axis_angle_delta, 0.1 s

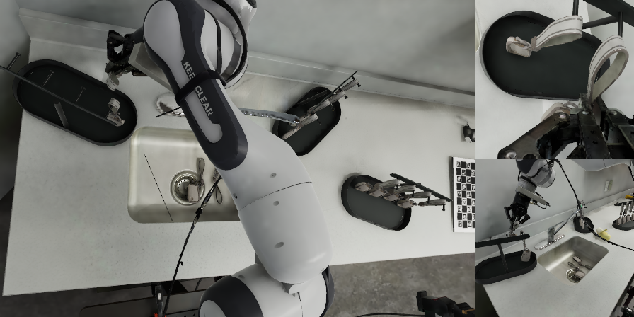R 748 222 338, -11 58 -81, 23 80 55, 9. Camera 441 204 1018, 15 -36 -92, -4 -93 36

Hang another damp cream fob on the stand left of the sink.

position: 1.3 3.2 -1.5; rotation: 0.06 0.58 -0.81 4.2; gripper: 0.0
